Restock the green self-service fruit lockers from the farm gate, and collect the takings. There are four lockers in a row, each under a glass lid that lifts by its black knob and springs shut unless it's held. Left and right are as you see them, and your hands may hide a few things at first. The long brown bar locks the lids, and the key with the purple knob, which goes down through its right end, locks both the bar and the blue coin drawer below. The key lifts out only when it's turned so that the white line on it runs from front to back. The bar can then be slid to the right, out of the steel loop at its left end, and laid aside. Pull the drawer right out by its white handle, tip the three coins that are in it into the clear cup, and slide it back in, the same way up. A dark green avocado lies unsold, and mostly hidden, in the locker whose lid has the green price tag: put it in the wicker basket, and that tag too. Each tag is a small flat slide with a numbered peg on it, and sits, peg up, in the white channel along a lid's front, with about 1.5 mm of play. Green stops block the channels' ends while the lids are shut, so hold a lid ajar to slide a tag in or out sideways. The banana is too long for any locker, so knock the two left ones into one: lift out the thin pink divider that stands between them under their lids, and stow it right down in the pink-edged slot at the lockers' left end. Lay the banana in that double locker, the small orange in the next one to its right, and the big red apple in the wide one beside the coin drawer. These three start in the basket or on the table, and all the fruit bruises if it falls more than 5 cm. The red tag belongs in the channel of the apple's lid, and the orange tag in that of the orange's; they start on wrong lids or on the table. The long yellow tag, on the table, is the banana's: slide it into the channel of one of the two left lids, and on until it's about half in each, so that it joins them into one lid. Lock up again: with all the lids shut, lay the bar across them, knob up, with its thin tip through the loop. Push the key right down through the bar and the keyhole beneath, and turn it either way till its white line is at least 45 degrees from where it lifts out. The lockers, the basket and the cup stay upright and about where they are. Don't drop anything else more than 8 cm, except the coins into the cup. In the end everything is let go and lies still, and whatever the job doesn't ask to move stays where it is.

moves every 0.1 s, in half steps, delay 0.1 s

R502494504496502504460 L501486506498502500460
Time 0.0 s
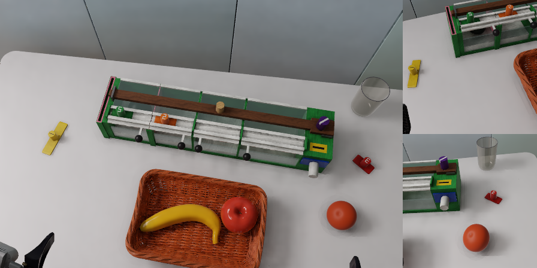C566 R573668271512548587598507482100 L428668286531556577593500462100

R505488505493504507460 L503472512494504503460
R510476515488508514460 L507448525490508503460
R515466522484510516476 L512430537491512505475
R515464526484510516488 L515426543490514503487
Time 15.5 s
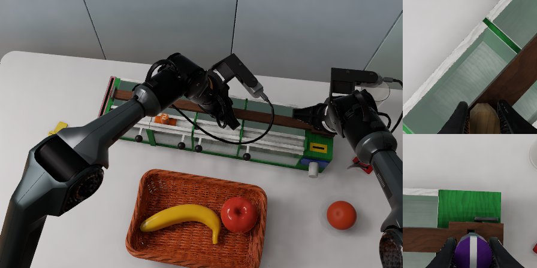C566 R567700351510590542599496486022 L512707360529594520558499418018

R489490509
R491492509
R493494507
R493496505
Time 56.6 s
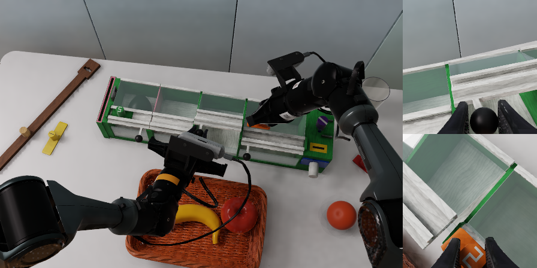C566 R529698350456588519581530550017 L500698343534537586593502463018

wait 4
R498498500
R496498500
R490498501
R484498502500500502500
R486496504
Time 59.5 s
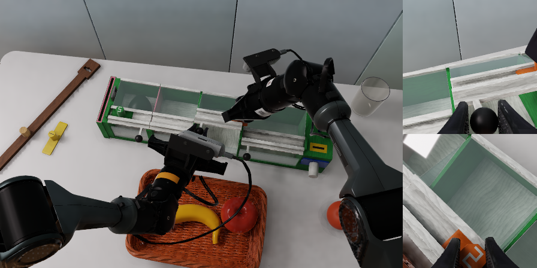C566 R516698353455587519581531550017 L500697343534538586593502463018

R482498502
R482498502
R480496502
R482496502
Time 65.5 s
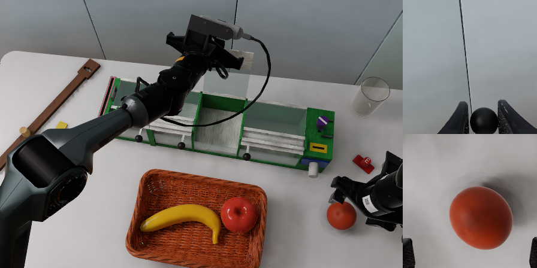C566 R579716304483598506586518453083 L509681393536543583592501460018

R507502493 L502504502
R507500495
R507500495
R507500495
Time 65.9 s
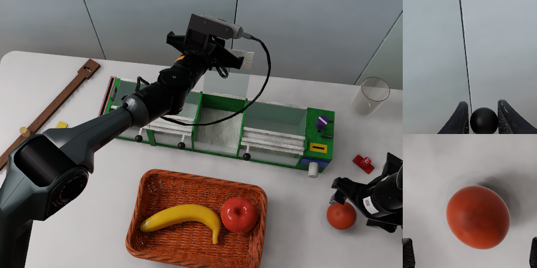C566 R579716303483598506586518452083 L509682393536543583592501460018

R505500495
R504500498
hold
hold
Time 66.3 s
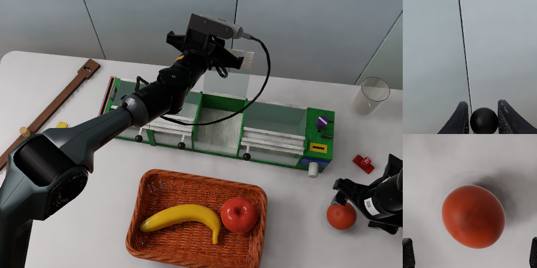C566 R579716303484599507586517452083 L509682394536543582591501459018

hold
hold
R498508500498500500494
R496516502498500500494
R494536503
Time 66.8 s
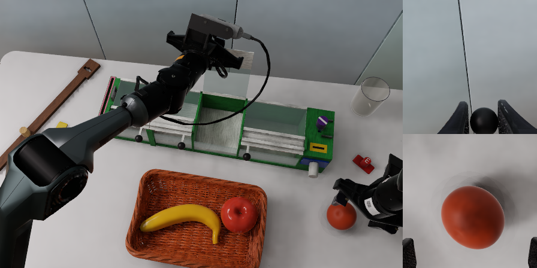C566 R580716303485599507586517451080 L509682394536543582591501459018

R490552503
R490548501
R488542501
R486536504
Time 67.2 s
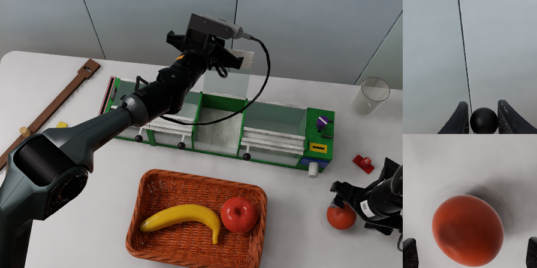C566 R580722303486599507585516450078 L509682394536543582591501459018

R486536502
R486532502
R486528502
R486522502
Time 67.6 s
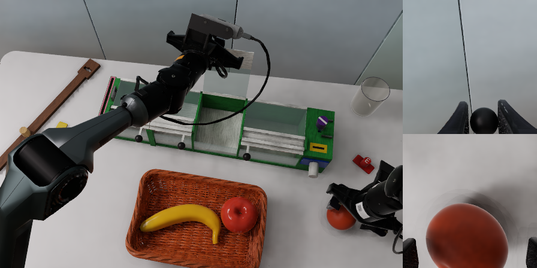C566 R579727304486599507585516450078 L509682394536543582591501459018

R488522499
R488522499
R488522499
R488518499
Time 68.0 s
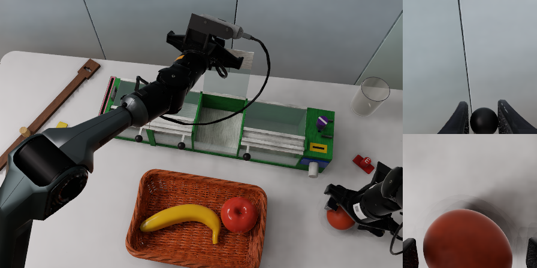C566 R579729304486599507585516450078 L509682394536543582591501459018

R488512499
R490510497
R490508497
R490508497
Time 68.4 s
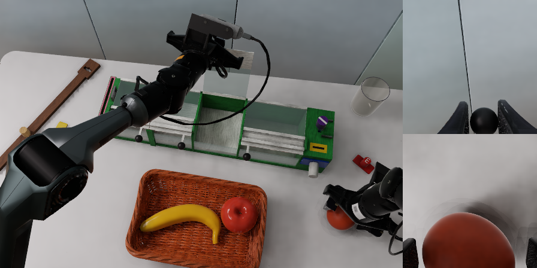C566 R579730304486599507585516450078 L509682394536543582591501459018

R490508497
R492506497
R494504499
hold
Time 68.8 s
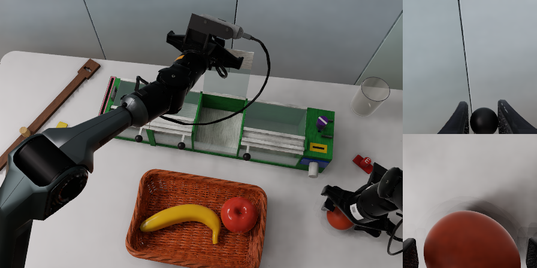C566 R578730304485599506585516451078 L509682394536543582591501459018

hold
hold
hold
R502500500502500500471
R500500500500498500471
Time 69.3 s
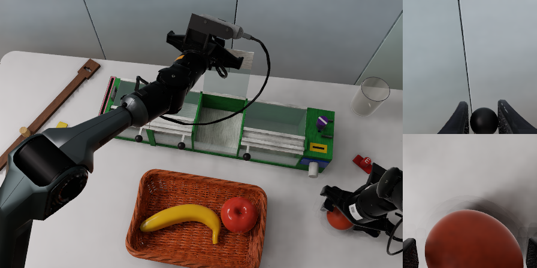C566 R577731304485599506586516451066 L509682394536543582591501459018

R500500500500500500483
R502500500500500500489
R502500500500500500490
R502500500500500500490
R502486500
R502472502
R493442505502504500490
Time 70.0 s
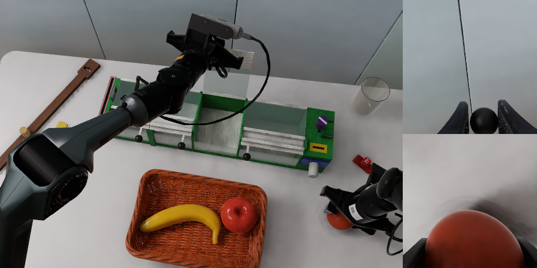C566 R577730303484599506586516451060 L509682394536543582591501459018

R483416510502510500490
R450406520504518500490
R420408526502526500490
R412424526502528502490
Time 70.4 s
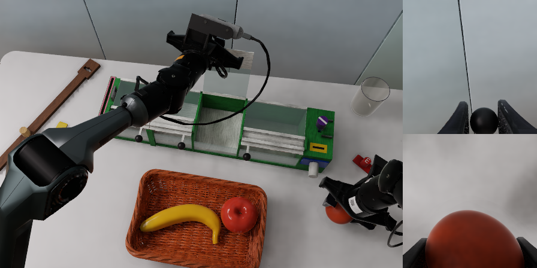C566 R572719306484598508583517447060 L509682394536543582591501459018

R418434524502528502490
R426442523504526502490
R448454518504518500490
R432446524504524500490
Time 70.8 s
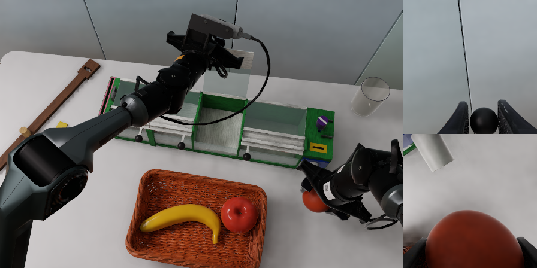C566 R557710310485598511573519435060 L509682394536543582591501459018

R413434528504528502490
R391420535506536501490
R385414536506538501490
R385414534504540502490
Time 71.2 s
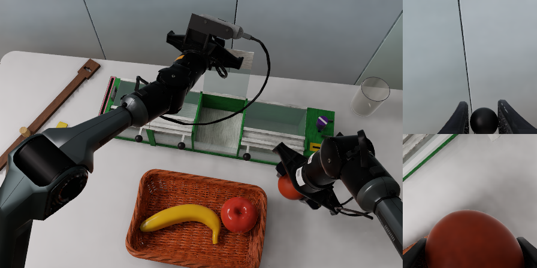C566 R540699315486598516563521425060 L509682394536543582591501459018

R385420532502540502490
R402442536502536502490
R418460540502532500490
R442476537502526500490
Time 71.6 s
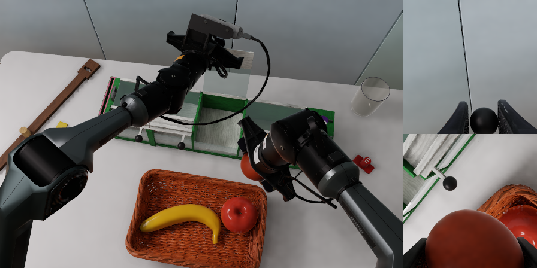C566 R524690320488597520548523416060 L509682394536543582591501459018

R461502547502520498490
R473522558502516498490
R478534569502514498490
R480540573502512498490
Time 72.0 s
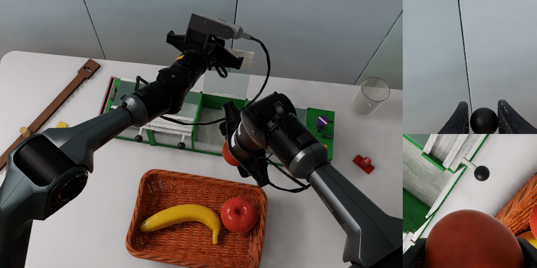C566 R515692329491598520539522411060 L509682394536543582591501459018

R485540578504512500490
R488540582506512501490
R494528565506510501490
R494528565506510501490
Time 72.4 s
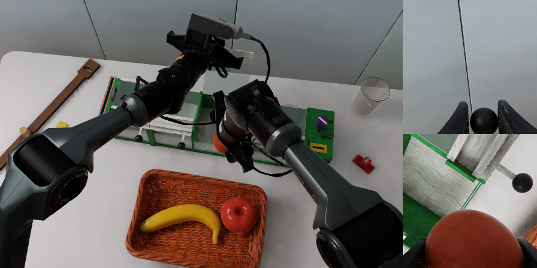C566 R512701339492598520535522409059 L509682394536543582591501459018

R492532569506510499490
R489538580506512499490
R495528563506510499490
R498532553504510500490
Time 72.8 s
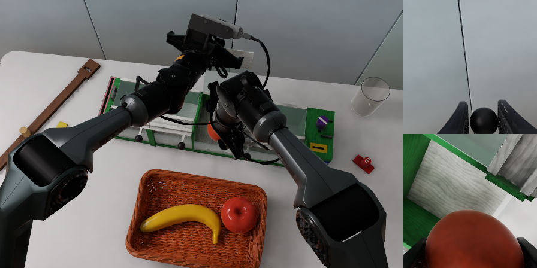C566 R509708349492597522531523408059 L509682394536543582591501459018

R499534546504508500490
R499536544504508500490
R502526536506506499490
R506520530506504499490
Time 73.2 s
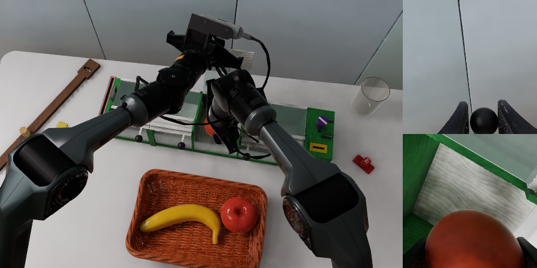C566 R508716354493597521529522407059 L509682394536543582591501459018

R505514524506504499490
R505514522506504499490
R506512519506504499490
R506508517
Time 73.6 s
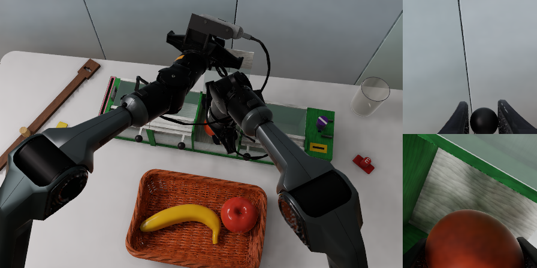C566 R507720355493597522529523407059 L509682394536543582591501459018

R506504515
R508508513
R508510513
R508508513
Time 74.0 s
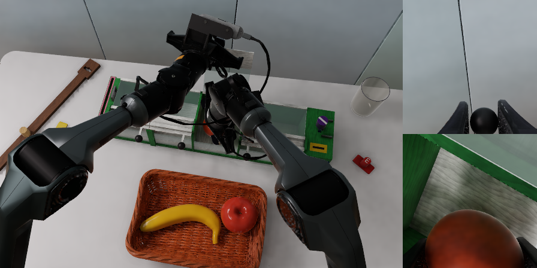C566 R507722356493597523528524407059 L509682394536543582591501459018

R510502513
R510496513
R508492513
R507490511
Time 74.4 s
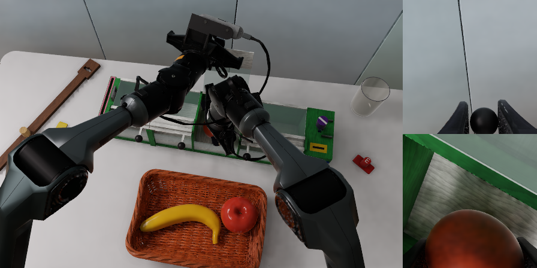C566 R507724356493597523528523407059 L509682394536543582591501459018

R507490511
R507490511
R507492511
R503492508
R501492506
R498494502
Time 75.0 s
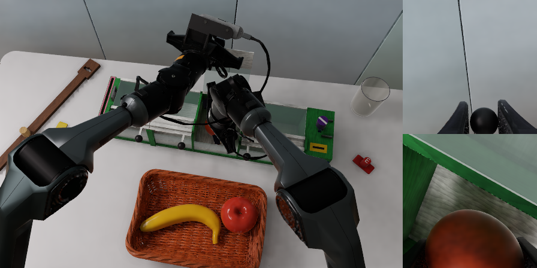C566 R508723358494597524527524407059 L509682394536543582591501459018

R498496502
hold
hold
hold
